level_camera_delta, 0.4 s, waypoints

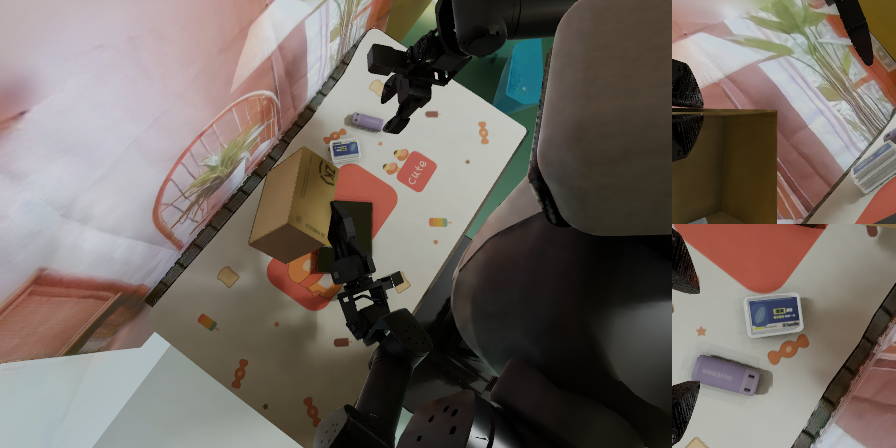R 117 893 485, -35 94 -1, -3 0 100, 69. L -7 841 242, -30 -7 95, -65 75 -15, 3. Camera 1031, 0 97 24, 100 0 0

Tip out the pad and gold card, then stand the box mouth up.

R500500500501499499501 L502499500500500500497
